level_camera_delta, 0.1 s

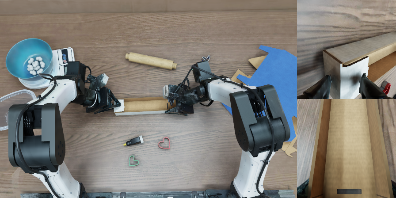R 60 883 312, -75 66 -6, -7 2 100, 55. L -134 860 303, 63 77 5, 77 -63 8, 29. Camera 900, -1 93 36, 100 1 0

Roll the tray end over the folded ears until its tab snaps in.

R500500499500500500497 L502501499499500499499
